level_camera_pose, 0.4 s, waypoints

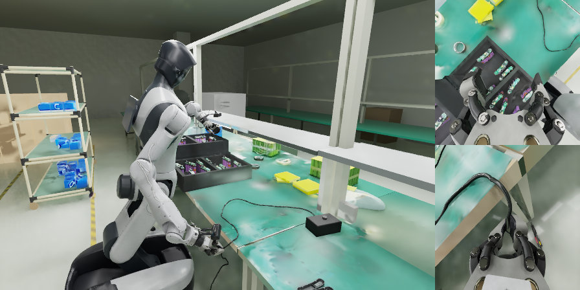R 23 769 968, 87 49 7, -16 40 -90, 7. L -11 347 1671, 66 72 -22, -33 1 -95, 96. Camera 714, 0 25 97, 100 0 0
R506692492587549507484540410007 L497587668566572478467501405096

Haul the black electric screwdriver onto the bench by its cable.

R506692492586550507484540410000 L502592638558575470453500411085
